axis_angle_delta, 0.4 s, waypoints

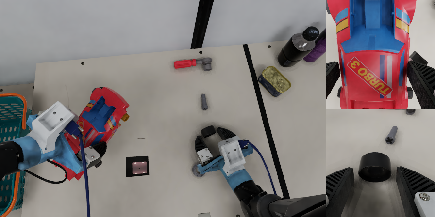R 308 -202 22, 85 23 -47, 26 -97 0, 60. L 321 136 174, 38 -42 -82, -74 -67 0, 94. Camera 169 -44 723, 33 -3 -94, -11 -99 -1

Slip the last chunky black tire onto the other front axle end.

right position: 0.0 -0.1 0.1; rotation: 0.52 -0.86 -0.01 0.5; gripper: 3.1
left position: 0.0 0.0 0.0; rotation: 0.14 -0.33 0.93 0.5; gripper: 5.3
